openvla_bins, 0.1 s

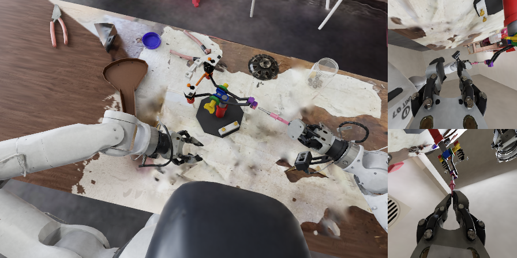R 282 -13 682, -82 -51 27, -53 49 -70, 3. L 13 66 702, 80 22 55, 19 -97 12, 28. Camera 868, 0 -32 -95

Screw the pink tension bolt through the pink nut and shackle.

128 128 128 128 128 128 0 128 128 128 128 128 128 62
